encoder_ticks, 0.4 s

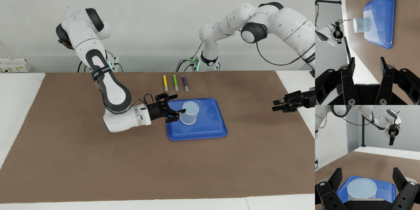R joints 3 42 26 -84 80 103 -125, 573 106 217, -31 95 1, 95 31 3, 88. L joints 11 40 31 -72 -67 58 -140, 594 543 206, -3 -91 -40, 1 40 -92, 53. Camera 1051 -32 875, -58 3 -81, 4 100 2
2078,2528,2338,1093,2958,3225,626,88,2168,2504,2398,1228,1282,2711,453,53

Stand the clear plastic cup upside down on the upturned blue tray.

2071,2499,2336,1061,2955,3220,646,88,2168,2504,2398,1228,1282,2711,453,52
